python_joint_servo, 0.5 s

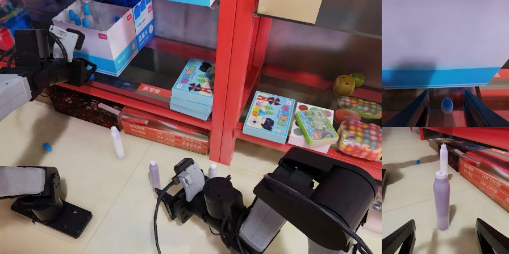R joints 69 105 21 70 1 0, 147 61 81, 36 90 -24, 93 -37 1, 69. L joints 21 56 39 -11 18 10, 328 388 212, 89 0 -46, 0 -100 0, 41. Camera -221 -142 736, 63 25 -74, 38 -93 0
right.servo_j([1.205, 1.832, 0.364, 1.222, 0.017, -0.001])
right.gripper.move(0.069)
left.servo_j([0.363, 0.985, 0.673, -0.191, 0.318, 0.169])
left.gripper.move(0.041)

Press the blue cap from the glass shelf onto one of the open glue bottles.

right.servo_j([1.205, 1.844, 0.390, 1.228, 0.002, -0.008])
left.gripper.move(0.040)
